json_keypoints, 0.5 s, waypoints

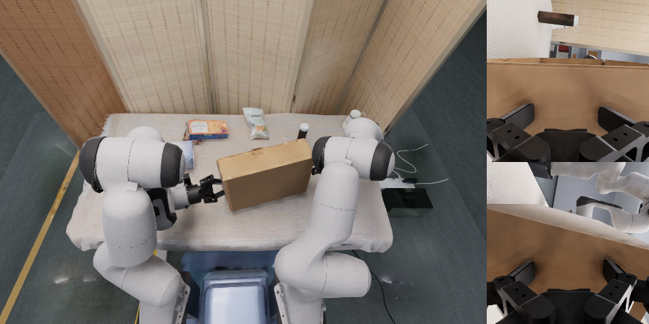R 450 -314 168, -20 98 0, -19 -3 98, 85. L 365 32 158, 29 -96 -2, 10 1 99, 85. Camera -157 -24 1125, 55 -2 -83, 0 -100 2
{"right": {"points": [473.7, -431.2, 168.8, 459.3, -311.9, 116.8, 439.7, -315.5, 219.9]}, "left": {"points": [329.3, 146.5, 160.1, 369.9, 32.4, 210.0, 359.4, 31.2, 105.6]}}

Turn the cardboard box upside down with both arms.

{"right": {"points": [447.7, -424.4, 179.0, 429.3, -308.0, 121.9, 456.2, -301.4, 223.2]}, "left": {"points": [311.3, 134.2, 184.4, 386.8, 32.3, 216.9, 335.4, 19.3, 126.4]}}
